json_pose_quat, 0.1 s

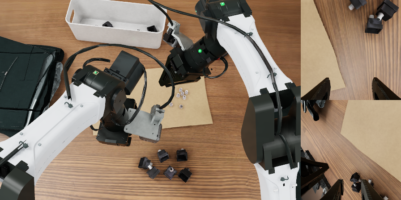R 401 -25 157, -22 67 -71, 35 -62 -70, 22. L 287 72 119, 1 -12 -99, -99 16 -3, 46. Camera 6 -7 910, 42 2 -91, 1 -100 -2
{"right": {"position": [0.401, -0.025, 0.157], "rotation": [0.380, -0.900, -0.210, 0.036], "gripper": 0.022}, "left": {"position": [0.287, 0.072, 0.119], "rotation": [0.035, 0.648, -0.760, 0.046], "gripper": 0.046}}

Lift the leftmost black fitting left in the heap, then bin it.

{"right": {"gripper": 0.023}, "left": {"position": [0.254, 0.055, 0.106], "rotation": [0.068, 0.610, -0.788, 0.046]}}
